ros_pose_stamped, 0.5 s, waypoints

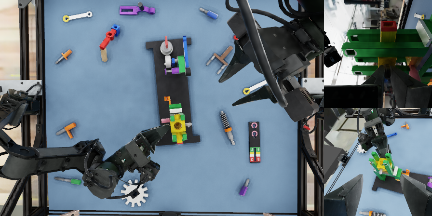R 29 -111 326, -51 61 -61, 86 41 -30, 45. L -59 11 164, 59 -81 0, 0 0 -100, 8. Camera 4 2 697, -2 3 -100, 0 -100 -3
right_pose: {position: {x: 0.0288, y: -0.1114, z: 0.3259}, orientation: {x: -0.532, y: -0.721, z: -0.107, w: 0.431}}
right_gripper: {position: 0.0454}
left_pose: {position: {x: -0.0595, y: 0.0114, z: 0.1637}, orientation: {x: -0.219, y: 0.671, z: -0.672, w: 0.222}}
left_gripper: {position: 0.0078}

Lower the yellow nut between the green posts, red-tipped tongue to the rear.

right_pose: {position: {x: 0.0285, y: -0.1115, z: 0.3251}, orientation: {x: -0.532, y: -0.721, z: -0.108, w: 0.431}}
right_gripper: {position: 0.0464}
left_pose: {position: {x: -0.0596, y: 0.0113, z: 0.1534}, orientation: {x: -0.219, y: 0.671, z: -0.672, w: 0.222}}
left_gripper: {position: 0.0000}
